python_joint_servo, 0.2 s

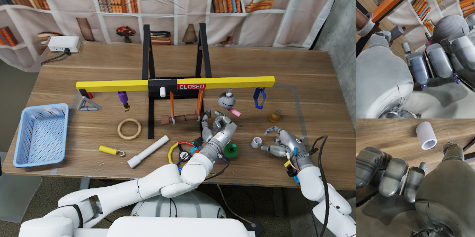R joints -101 -56 14 -114 0 -4 -7, 443 -332 78, 31 52 -80, -85 53 1, 45, tips -59 -133 237, -57 -186 236, -27 -142 137, -6 -144 132, 16 -145 128. L joints 34 22 70 -116 151 -24 -38, 499 -116 175, 93 35 -11, 36 -92 17, 28, tips -48 151 226, -47 188 227, -21 153 127, -1 156 123, 20 157 118. Camera 0 -1 1015, 50 1 -87, 2 -100 0
right.servo_j([-1.766, -0.983, 0.238, -1.983, -0.001, -0.064, -0.126])
right.gripper.move(0.045)
right.move_thumb(-0.059, -0.133, 0.237)
right.move_index(-0.057, -0.186, 0.236)
right.move_middle(-0.027, -0.142, 0.137)
right.move_ring(-0.006, -0.144, 0.132)
right.move_little(0.016, -0.145, 0.128)
left.servo_j([0.599, 0.391, 1.221, -2.028, 2.644, -0.415, -0.665])
left.gripper.move(0.028)
left.move_thumb(-0.048, 0.151, 0.226)
left.move_index(-0.047, 0.188, 0.227)
left.move_middle(-0.021, 0.153, 0.127)
left.move_ring(-0.001, 0.156, 0.123)
left.move_little(0.020, 0.157, 0.118)

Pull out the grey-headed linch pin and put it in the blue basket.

right.gripper.move(0.048)
right.move_thumb(-0.059, -0.134, 0.237)
left.servo_j([0.594, 0.396, 1.212, -2.018, 2.641, -0.408, -0.656])
left.gripper.move(0.027)
